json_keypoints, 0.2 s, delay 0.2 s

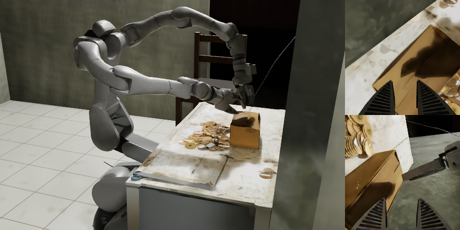R 653 123 192, 44 79 -44, 21 38 90, 59. L 681 249 159, 29 -23 -93, -62 -78 0, 45. Camera 959 -1667 796, -32 88 -34, 94 34 0
{"right": {"points": [600.6, 28.6, 244.1, 644.7, 107.7, 156.0, 661.2, 138.1, 227.2]}, "left": {"points": [645.7, 276.5, 270.5, 660.3, 223.1, 159.2, 701.1, 274.2, 159.2]}}

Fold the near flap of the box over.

{"right": {"points": [578.9, 2.4, 273.9, 623.6, 81.5, 185.8, 640.4, 111.9, 258.2]}, "left": {"points": [612.9, 279.2, 300.5, 623.2, 220.3, 189.1, 672.5, 282.6, 189.0]}}
